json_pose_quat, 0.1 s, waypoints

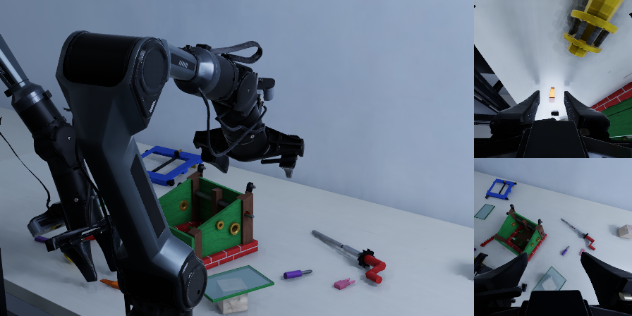R 298 -210 207, 62 25 -74, 39 -92 1, 99. L 149 -4 24, 1 -41 -91, 100 5 -2, 47. Camera -577 -894 577, 73 61 -31, 64 -77 0
{"right": {"position": [0.298, -0.210, 0.207], "rotation": [0.068, -0.915, -0.185, -0.353], "gripper": 0.099}, "left": {"position": [0.149, -0.004, 0.024], "rotation": [0.145, 0.672, 0.711, -0.149], "gripper": 0.047}}

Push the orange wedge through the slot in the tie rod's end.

{"right": {"position": [0.297, -0.210, 0.207], "rotation": [0.066, -0.916, -0.187, -0.348]}, "left": {"position": [0.150, -0.015, 0.014], "rotation": [0.153, 0.675, 0.706, -0.149], "gripper": 0.048}}
